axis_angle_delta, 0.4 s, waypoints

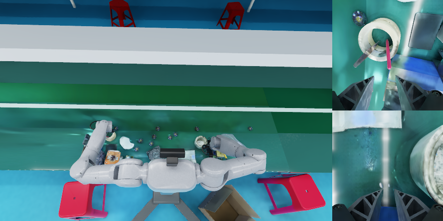R 253 -325 37, 1 12 -99, 100 -1 1, 14. L 352 520 168, 16 34 -93, -97 -10 -20, 30. Camera -119 41 1436, 48 -2 -88, 0 -100 2

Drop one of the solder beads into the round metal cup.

right position: 0.1 0.2 -2.6; rotation: -0.82 0.38 -0.44 0.1; gripper: 1.4
left position: 0.0 0.0 0.0; gripper: 3.0
